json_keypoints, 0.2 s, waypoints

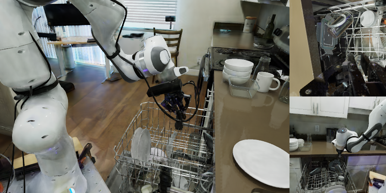R 485 -77 41, 18 -40 -90, -46 77 -44, 17. Camera -30 -507 493, 52 71 -48, 81 -59 1
{"arm": {"points": [463.3, -28.7, 149.1, 493.4, -91.5, 49.6, 476.4, -62.7, 33.2]}}

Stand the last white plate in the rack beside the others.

{"arm": {"points": [452.5, -72.9, 151.4, 488.6, -154.6, 69.2, 475.5, -128.6, 45.9]}}
